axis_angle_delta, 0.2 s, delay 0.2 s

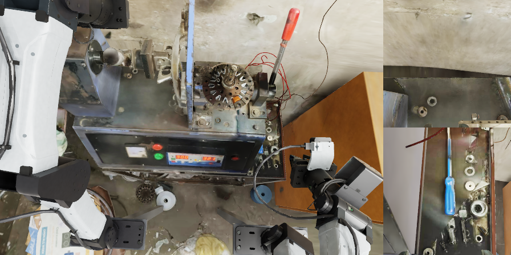R 227 -300 58, 63 4 -77, 6 -100 0, 35. L 486 184 299, 60 0 -80, 0 -100 0, 14. Camera 117 -1 710, 28 1 -96, 5 -100 0

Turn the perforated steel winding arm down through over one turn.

right position: 0.0 0.0 0.0; gripper: 3.5
left position: -4.3 0.4 -5.1; rotation: 0.05 1.00 0.01 8.9; gripper: 1.4
